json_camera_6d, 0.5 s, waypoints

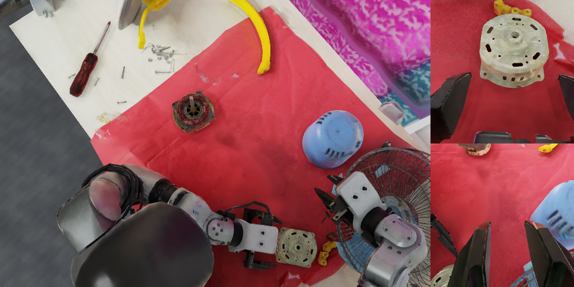R 202 77 778, -51 -45 73, 77 -62 16, 27. L 123 210 894, 79 29 53, -19 95 -25, 81. Camera 949, 0 -22 -98
{"right": {"position": [0.202, 0.077, 0.778], "rotation": [-0.386, -0.642, -0.663, 0.765, -0.624, 0.158], "gripper": 0.027}, "left": {"position": [0.123, 0.210, 0.894], "rotation": [0.577, -0.095, -0.811, -0.188, 0.951, -0.245], "gripper": 0.081}}

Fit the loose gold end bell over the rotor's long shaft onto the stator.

{"right": {"position": [0.207, 0.079, 0.775], "rotation": [-0.380, -0.645, -0.662, 0.775, -0.613, 0.152], "gripper": 0.028}, "left": {"position": [0.125, 0.210, 0.890], "rotation": [0.562, -0.073, -0.824, -0.200, 0.955, -0.221], "gripper": 0.082}}
